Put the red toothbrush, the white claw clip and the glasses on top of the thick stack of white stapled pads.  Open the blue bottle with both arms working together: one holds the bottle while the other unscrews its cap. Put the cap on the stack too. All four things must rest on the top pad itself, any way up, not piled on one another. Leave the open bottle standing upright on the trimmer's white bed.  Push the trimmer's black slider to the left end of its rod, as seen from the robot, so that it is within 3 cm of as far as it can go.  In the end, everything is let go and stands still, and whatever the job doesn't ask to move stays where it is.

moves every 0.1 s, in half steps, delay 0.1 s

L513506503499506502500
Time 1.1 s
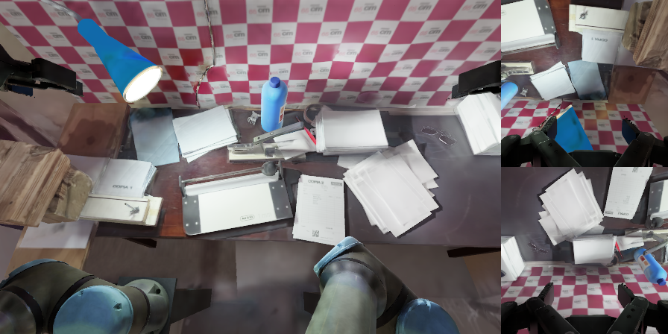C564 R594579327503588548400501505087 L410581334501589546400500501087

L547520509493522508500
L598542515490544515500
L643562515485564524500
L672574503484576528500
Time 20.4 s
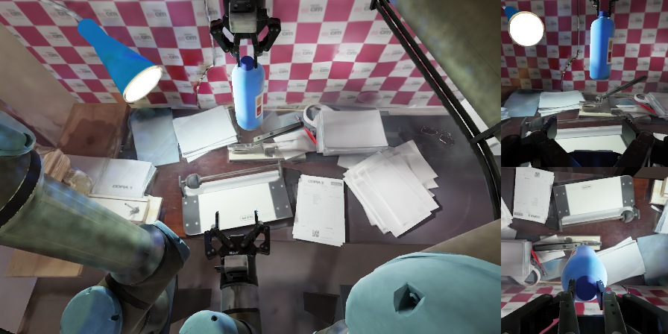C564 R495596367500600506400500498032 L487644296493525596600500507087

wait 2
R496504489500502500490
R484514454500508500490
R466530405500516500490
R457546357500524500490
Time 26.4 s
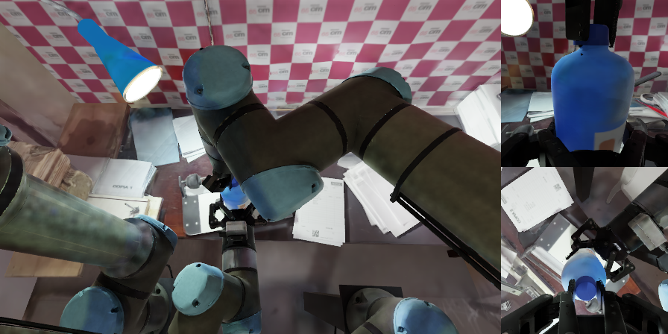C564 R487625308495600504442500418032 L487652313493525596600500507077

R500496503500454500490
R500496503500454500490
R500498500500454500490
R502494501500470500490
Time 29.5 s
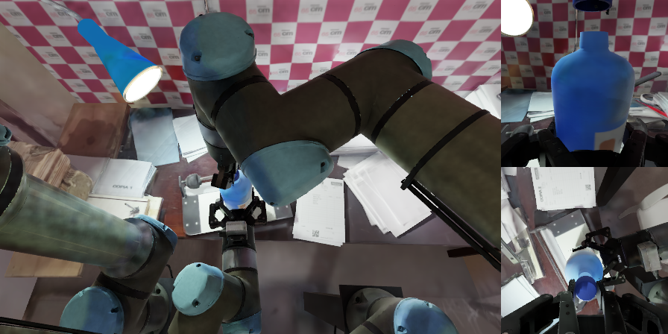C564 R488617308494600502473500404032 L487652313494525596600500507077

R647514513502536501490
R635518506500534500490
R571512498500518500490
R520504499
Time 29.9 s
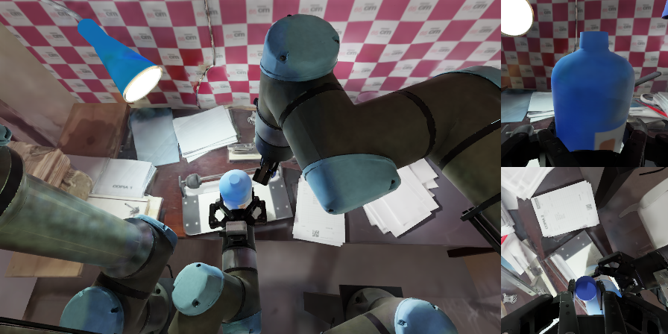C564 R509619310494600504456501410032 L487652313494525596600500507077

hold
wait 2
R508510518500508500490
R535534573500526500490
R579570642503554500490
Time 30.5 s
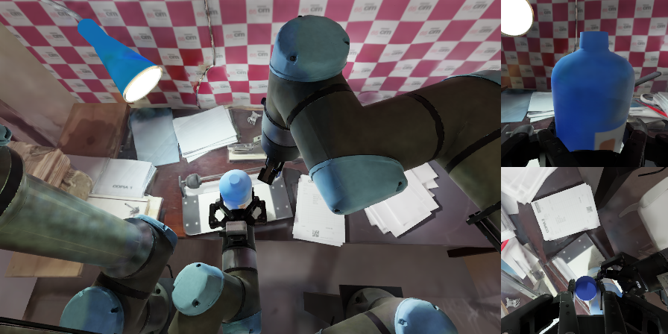C564 R511620314494600504451501413032 L487652313494525596600500507077

R635606696503578500490
R690632711504594501490
R639592636502562501490
R662598616503564500490
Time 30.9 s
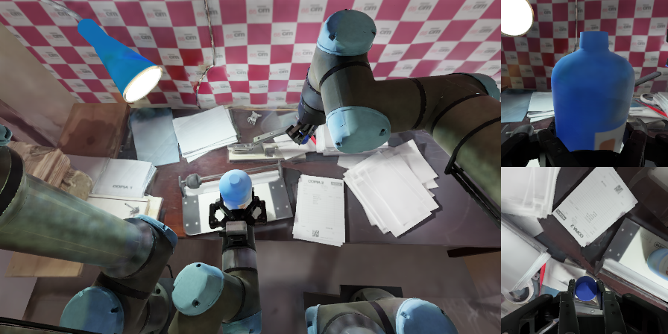C564 R539640349497600509415502448032 L487652313494525596600500507077

R693610603503572500490
R675600588503564500490
R657588554502554501490
R640578536503546500490
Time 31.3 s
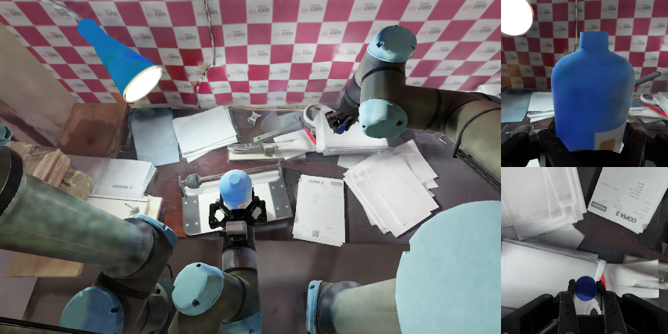C564 R566655363501599512402503479032 L487652313494525596600500507077

R644580532502548501490
R562538508502520501490
R514512499
R498504499
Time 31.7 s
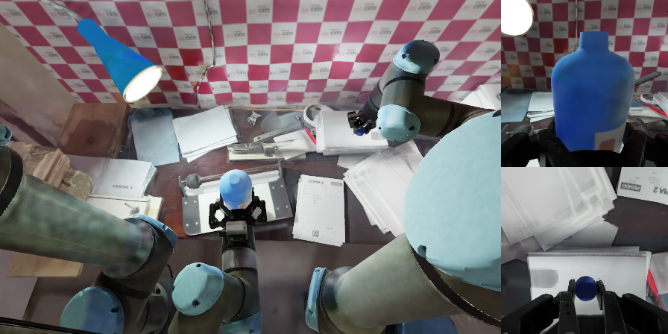C564 R584665367502599512400503500032 L487652313494525596600500507077

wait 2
R500508500
R500516500 L500502500
R498524499
R500526497 L500504500
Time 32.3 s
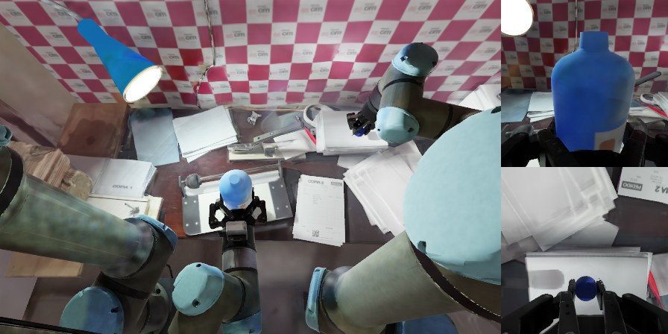C564 R584667367503599513400503500032 L487652313494525596600500507077

R500524497 L499502502500500500514
R500522500 L499502502500500500511
R500514500 L500500500500500500511
R498508499 L500502500500500500507
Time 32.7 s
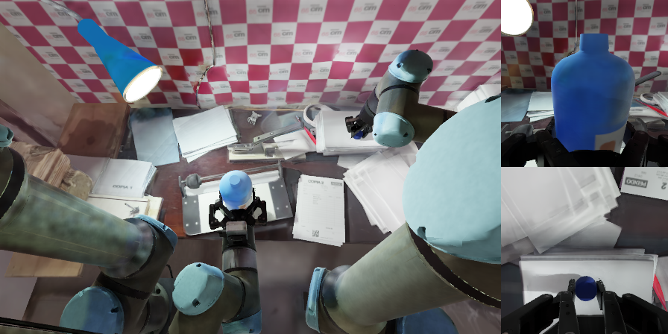C564 R584671367502599513400503500032 L487652313494525597600500507088

R498502499500500500520 L499498489
R498502499500500500520 L500496479
R500502500500500500520 L502492470
R498502499500500500513 L504492471
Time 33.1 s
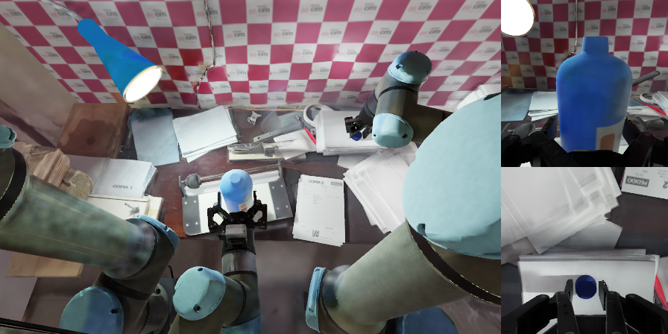C564 R584671367502599513400503500051 L487651310494525597600500507088

R500490497 L504492471
R498480496 L502492473
R500480497 L501496480
R500480500 L502494483
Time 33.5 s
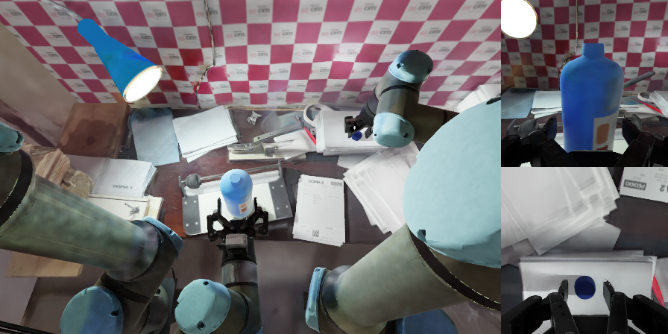C564 R584669366502599512400502500052 L487650306494525597600500507088

R500480500 L502492483
R502476501 L502490483
R502474501 L502486483
R500470500 L503480484
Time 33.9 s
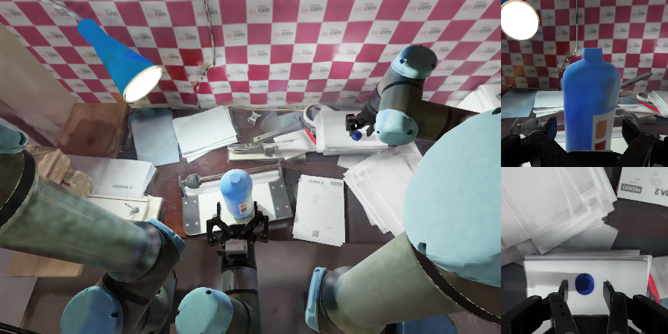C564 R584666366502599512400502500052 L487649303494525597600500507088

R500478500 L503480487
R500488500 L502486491
L500490494
L500490494
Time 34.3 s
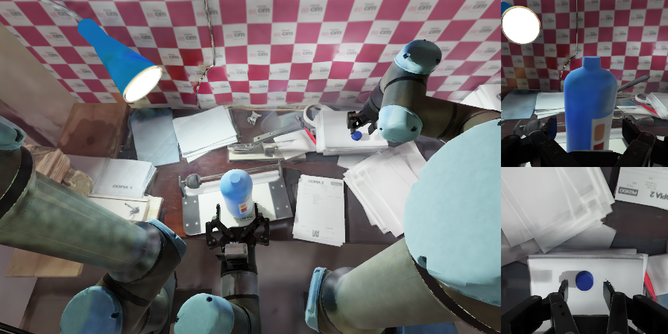C564 R584663366502599512400502500052 L487646301494525597600500507088

L501492496
L501494496
L503494497
L500494497
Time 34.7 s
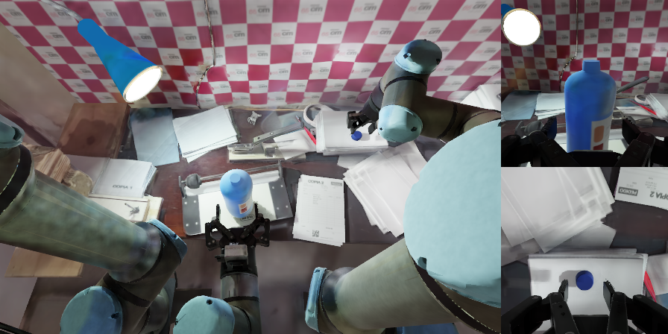C564 R584663366502599512400503500052 L487644301494525597600500507088

L501494498
L500494497
L500494497
L500494497
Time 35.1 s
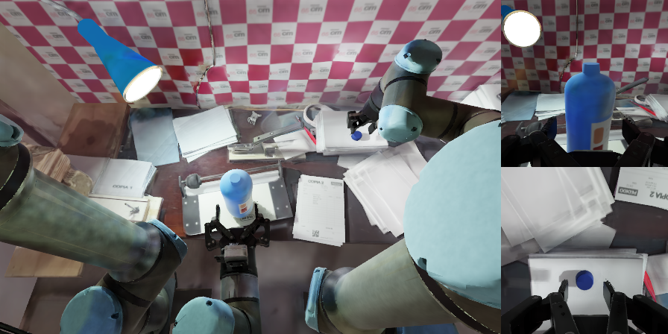C564 R584663366502599512400503500052 L487643300494525597600500507088

L500496497
L503496497
L501494496
L501494496
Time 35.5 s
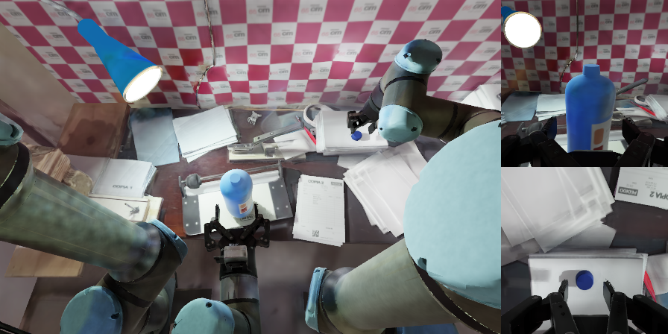C564 R584663366502599513400503500052 L488642300494525597600500507088

L500494497
L501496498
hold
hold
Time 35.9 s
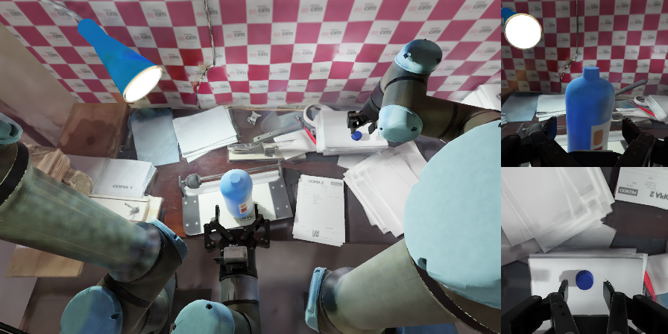C564 R584663366502599513400503500052 L488642299494525597600500507088

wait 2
R496500505
R484502515500504500500
R464502530500510500500
R442506543497514500500
R422508554497516500500
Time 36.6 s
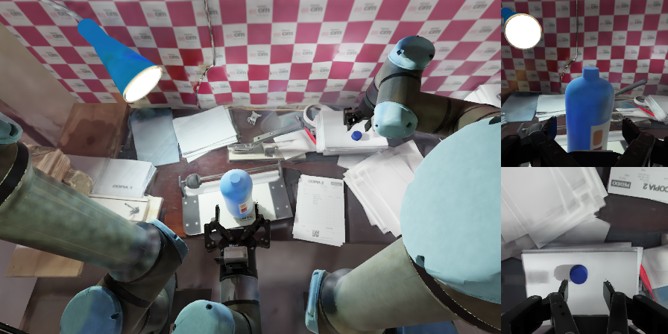C564 R578663370503599513400503505052 L488642299494525597600500507088

R402510561499520502500
R384514564500522500500
R369516564500524500500
R354520562500524500500
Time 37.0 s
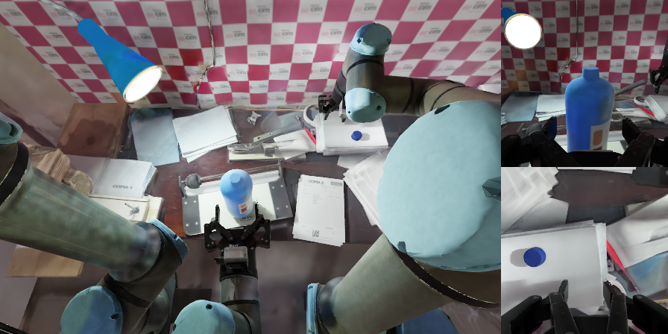C564 R558664382505599512402502518052 L488642299494525597600500507088

R344522556502526501500
R336526546502526501500
R335528535503526500500
R339528525503524500500
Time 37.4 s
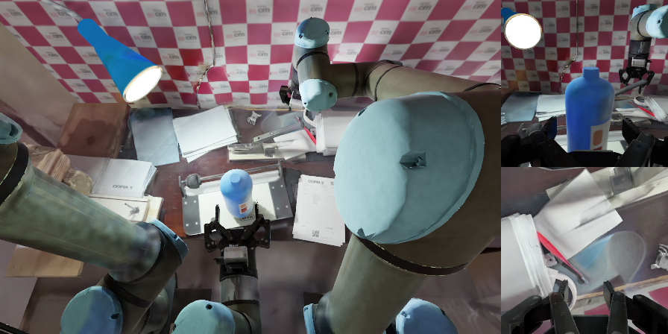C564 R529668391506599512406501534052 L488642299494525597600500507088

R348528514503522500500
R363526506503518500500
R387524500503516500500
R413520497502512501500
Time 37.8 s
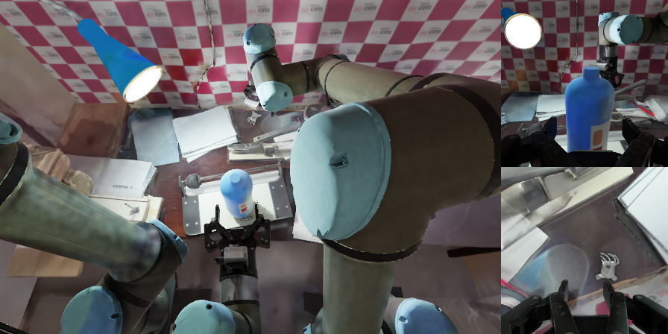C564 R503672393508599514411500545052 L488642299494525597600500507088

R447516497500508500500
R476510498
R494506498
R500504497
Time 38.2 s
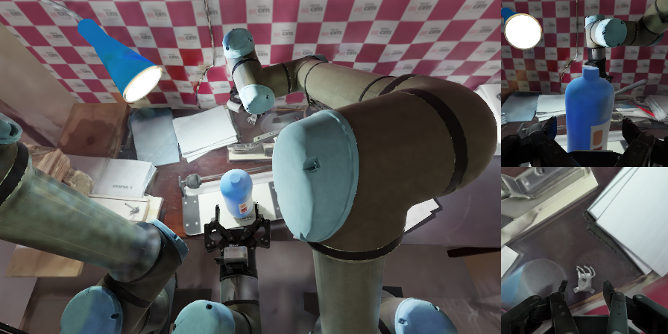C564 R497673393508599514412500548052 L488642299494525597600500507088

R500504497
R501504498
R501504498
R501504498
R501504498
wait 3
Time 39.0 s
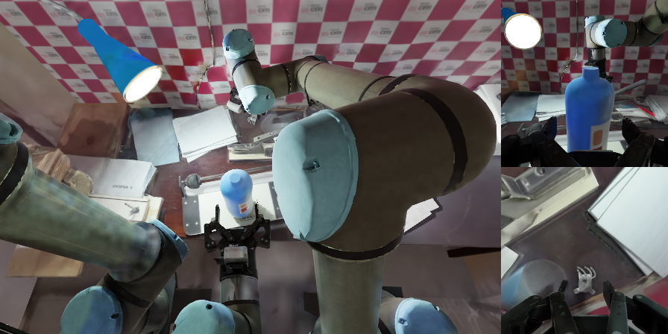C564 R497674393508599514412500548052 L488642299494525597600500507088

hold
R500510503
R502518504
R502526504
R505524504
R505526504
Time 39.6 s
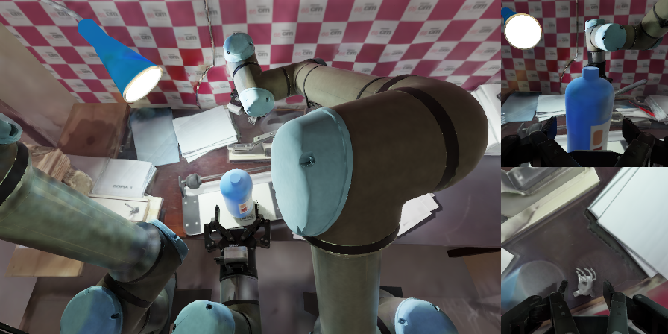C564 R497677393508599514412500548052 L488642299494525597600500507088

R505524504
R502524504
R502522504
R500514503502500501460
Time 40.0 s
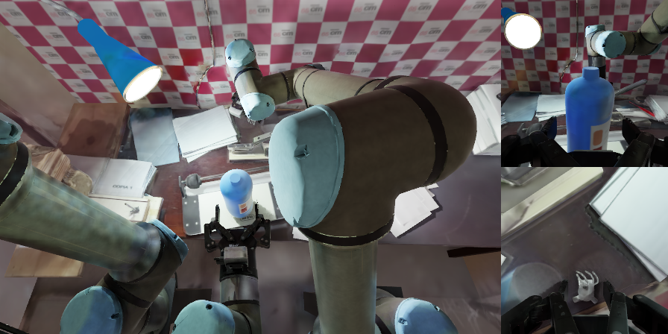C564 R498682394508599514412500548052 L488642299494525597600500507088

R502506501502500501460
R500500500500500500460
R502498501500500500464
R500498500500500500464
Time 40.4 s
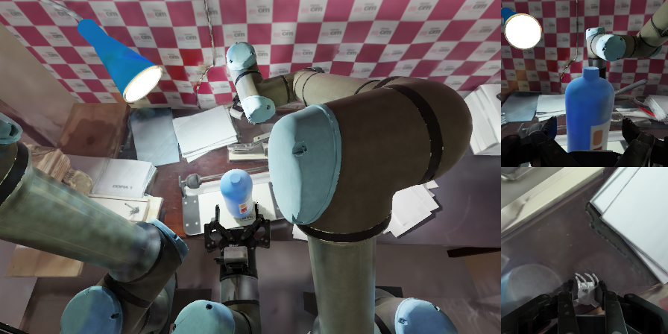C564 R498683394508599514412500548036 L488642299494525597600500507088

R499498502500500500464
hold
hold
R498490499
